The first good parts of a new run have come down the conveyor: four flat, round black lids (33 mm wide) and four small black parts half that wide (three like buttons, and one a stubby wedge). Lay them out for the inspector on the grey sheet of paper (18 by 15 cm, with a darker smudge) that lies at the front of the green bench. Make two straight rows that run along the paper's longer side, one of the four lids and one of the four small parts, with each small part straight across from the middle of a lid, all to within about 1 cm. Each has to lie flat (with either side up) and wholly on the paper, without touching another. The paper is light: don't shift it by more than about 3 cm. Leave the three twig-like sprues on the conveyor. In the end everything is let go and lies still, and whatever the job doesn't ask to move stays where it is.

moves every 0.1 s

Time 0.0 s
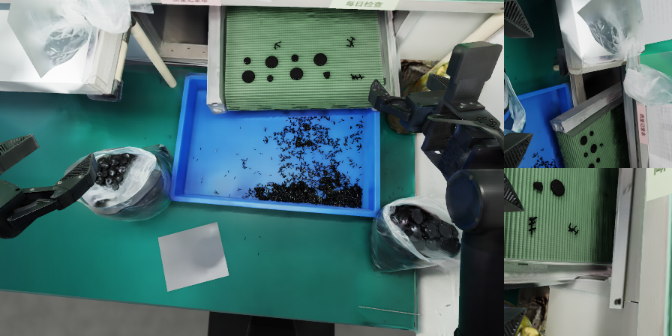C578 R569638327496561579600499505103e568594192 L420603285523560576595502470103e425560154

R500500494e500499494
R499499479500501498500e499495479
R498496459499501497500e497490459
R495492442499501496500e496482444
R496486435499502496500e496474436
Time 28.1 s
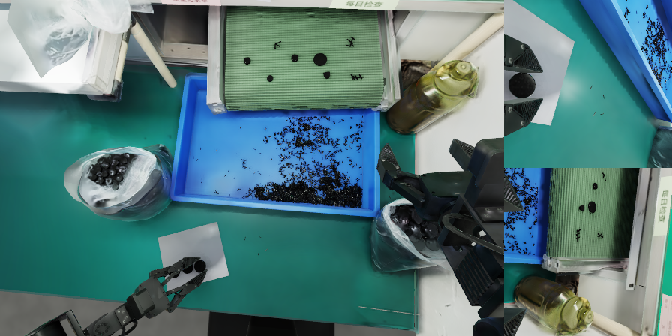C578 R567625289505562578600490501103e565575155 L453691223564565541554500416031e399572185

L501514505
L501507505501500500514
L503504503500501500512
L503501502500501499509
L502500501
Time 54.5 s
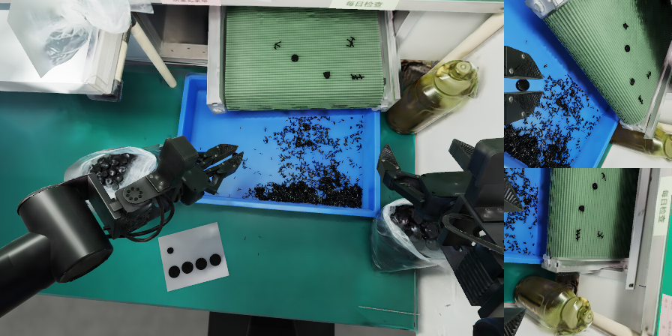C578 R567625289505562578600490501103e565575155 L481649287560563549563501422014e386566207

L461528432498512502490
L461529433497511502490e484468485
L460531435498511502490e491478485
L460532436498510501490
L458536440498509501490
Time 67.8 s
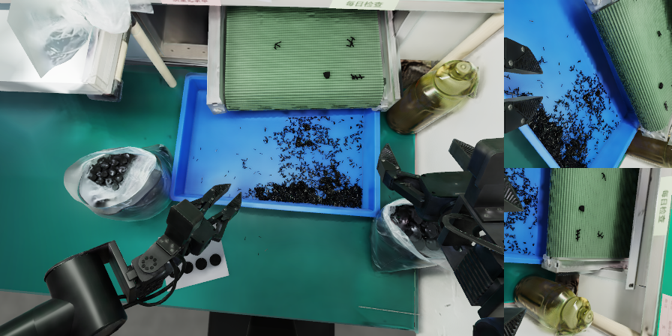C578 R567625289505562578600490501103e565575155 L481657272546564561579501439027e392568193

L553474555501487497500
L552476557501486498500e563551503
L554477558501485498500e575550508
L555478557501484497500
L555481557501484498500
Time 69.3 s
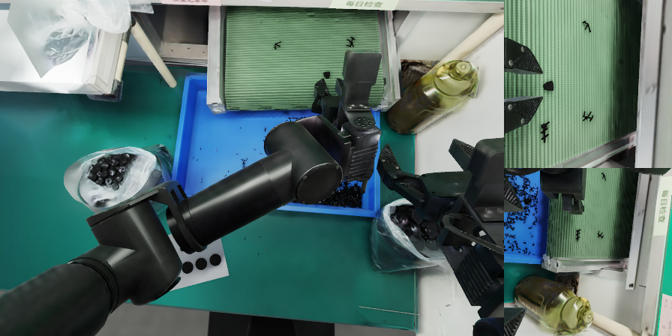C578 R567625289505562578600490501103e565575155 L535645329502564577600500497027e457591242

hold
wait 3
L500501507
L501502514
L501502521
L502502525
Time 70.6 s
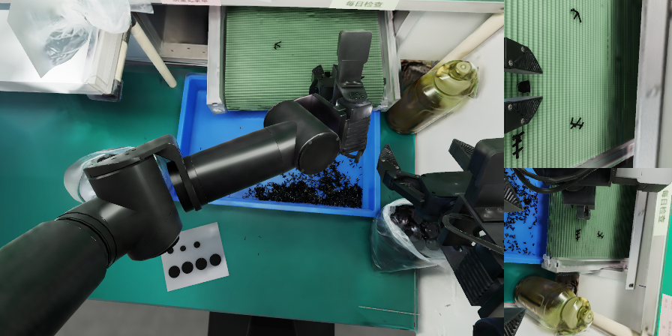C578 R567625289505562578600490501103e565575155 L535650341502565576600500498027e460584256

L501501505
L502501501
L502501500
L501501500500500500495
L501501499500500500495
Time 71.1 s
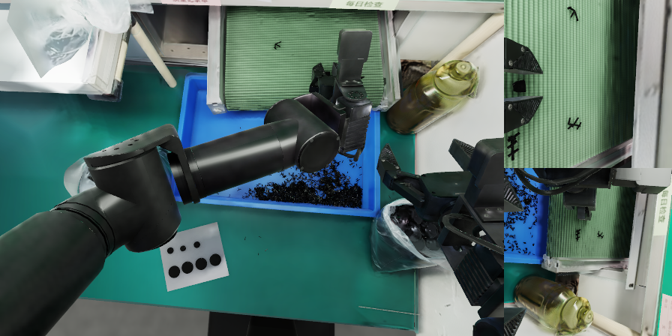C578 R567625289505562578600490501103e565575155 L535651342502564577600500497026e460582258

L500501499499500500492
L500501499499500500492
L500501499500500500492
L500501499500500500492
L500501499500500500492
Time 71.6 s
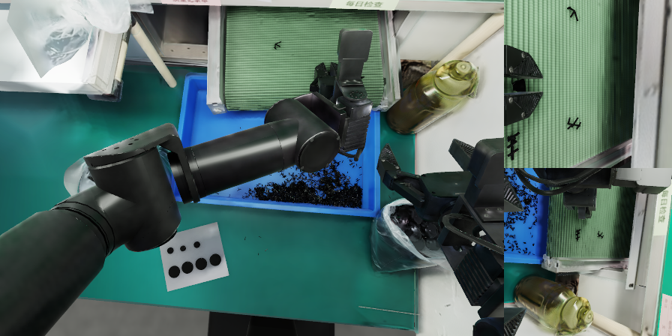C578 R567625289505562578600490501103e565575155 L535651342502564577600500497016e460582258

L500501499500500500493
L500501499500500500495
L500501499500500500495
L500501499500500500506
hold
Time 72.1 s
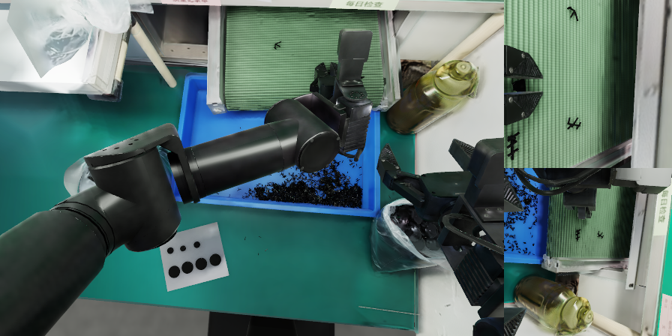C578 R567625289505562578600490501103e565575155 L535651342502564577600500498015e460582258

hold
hold
L500493499
L499486499
L492473491500502500500
L484465484501503499500
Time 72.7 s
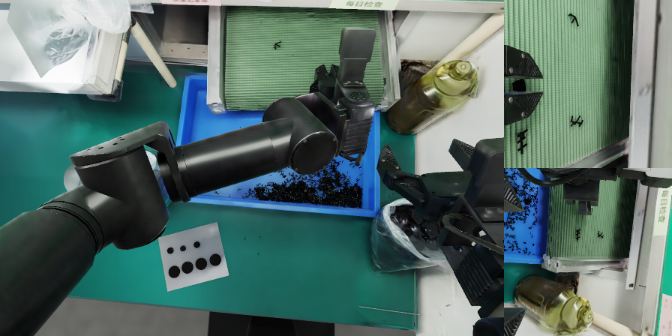C578 R567625289505562578600490501103e565575155 L534645338503565576600501495015e453583258

L470475469501506499500
L460490454501509500500
L454503445500511501500
L454506444500513500500
L455509445500514500500e431494463
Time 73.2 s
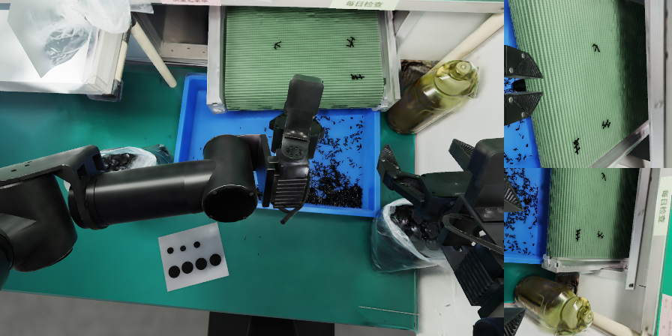C578 R567625289505562578600490501103e565575155 L516642314519564574597500476015e421583251

L453511446500514501500e435488460
L453515444499514501500
L454515444500515501500
L454517445500515501500
L454518445500516501500
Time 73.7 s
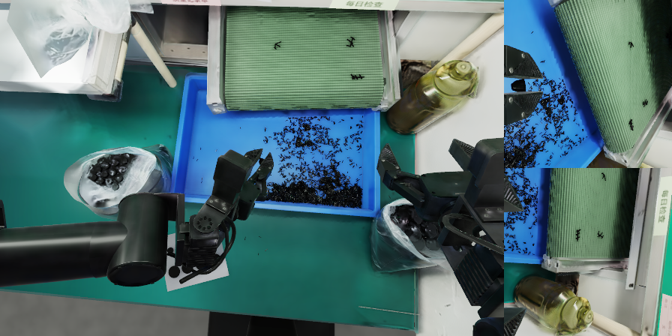C578 R567625289505562578600490501103e565575155 L495649286539564566586499449015e393572235

L454521446500516501500e462465468
L454523446500516501500e469468470
L454528446499515502500
L456531447499515502500
L460536452500514502500
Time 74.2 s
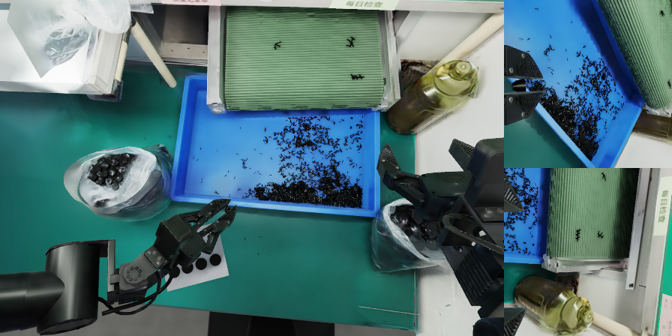C578 R567625289505562578600490501103e565575155 L475662259557564552568499427015e381560223

L462541455500514502500
L470544463500511501500
L476545471500508501500e514523484
L486542480500506500500e519528483
L490539486500503500500
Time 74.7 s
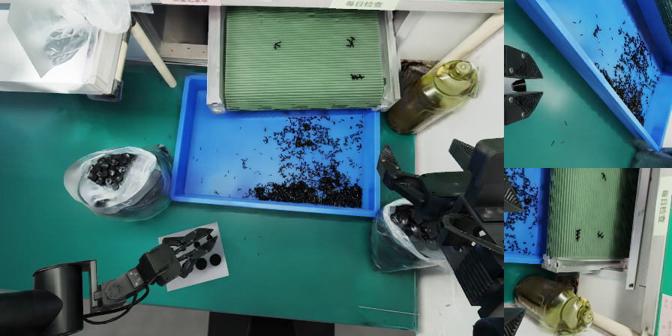C578 R567625289505562578600490501103e565575155 L461683243564565541555500416015e386567217

L497532493
L500527498
L502518502
L502512503
L503505504
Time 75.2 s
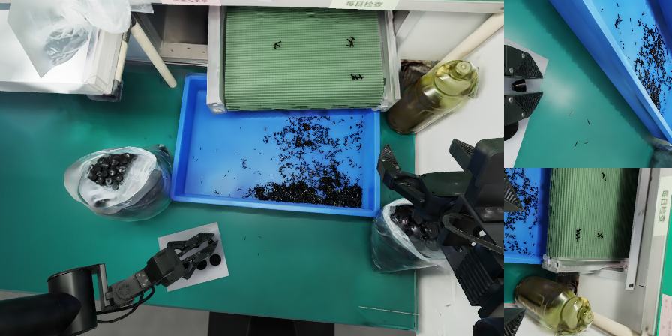C578 R567625289505562578600490501103e565575155 L460694240564565541554500416015e394576214

L503501505
L503499505501501499514
L502499505501501499513
L502499505501500500510
L501499506
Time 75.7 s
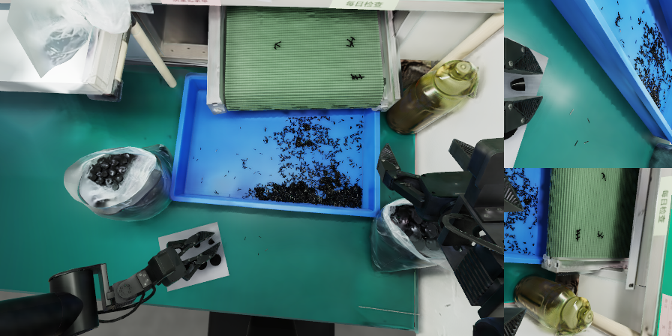C578 R567625289505562578600490501103e565575155 L461695240564565540554499416027e395577214

L500499505
L500499504
hold
hold
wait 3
L499494499
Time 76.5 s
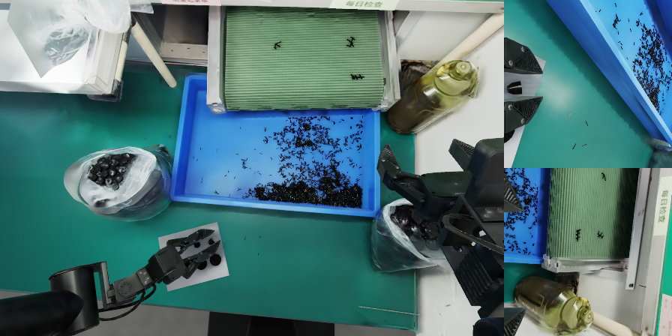C578 R567625289505562578600490501103e565575155 L461694241564565541554500416027e394576214

L499488499
L491476494500500500540
L484467490500500500540
L468464479500500500540
L459464471499500500540
